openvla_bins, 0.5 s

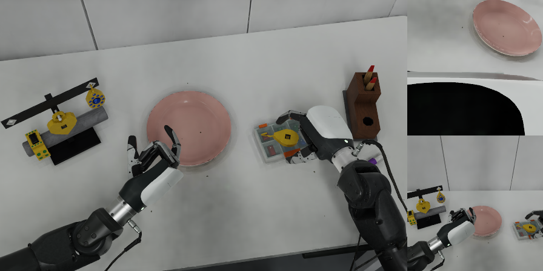R 181 12 1127, -79 29 54, -20 -96 22, 74, tips -64 104 176, -56 201 165, -41 122 106, -58 127 97, -85 124 93. L -110 1 1038, -26 -86 44, 96 -27 3, 61, tips -4 112 189, -5 193 181, 5 124 115, 23 129 113, 45 130 116. Camera 1093, 0 -46 -89

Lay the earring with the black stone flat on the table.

132 119 138 121 182 88 176 128 130 128 128 126 128 128 128 128 128 128 128 128 128 128 165 150 97 108 192 137 184 128 128 128 128 128 128 128 128 128 128 128 128 128 128 128
